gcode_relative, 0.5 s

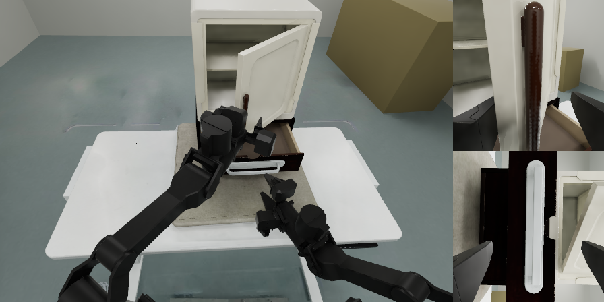R 326 -57 198, 90 44 -3, 2 2 100, 84. L 402 8 391, 90 -44 0, -44 -90 -1, 60. Camera -101 74 778, 70 -2 -71, 0 -100 3

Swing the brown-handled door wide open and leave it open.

T1 G91 G1 X0.0 Y0.0 Z0.0 A0.0 B0.0 C0.0 S86.0
T2 G91 G1 X-16.0 Y-19.6 Z0.2 A0.0 B0.0 C0.0 S61.3
